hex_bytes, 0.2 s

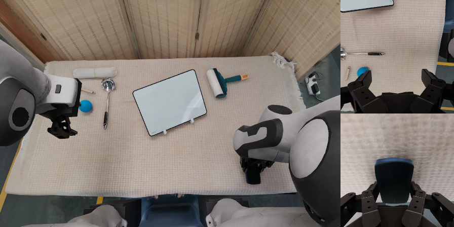R 327 824 76, 0 88 -47, 100 0 0, 53. L -312 522 202, -1 100 3, 5 3 -100, 85. Camera 845, -3 92 38, 100 3 0

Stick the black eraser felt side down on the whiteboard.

7FC7FC8027FD7F77FFD96800800800800800800003
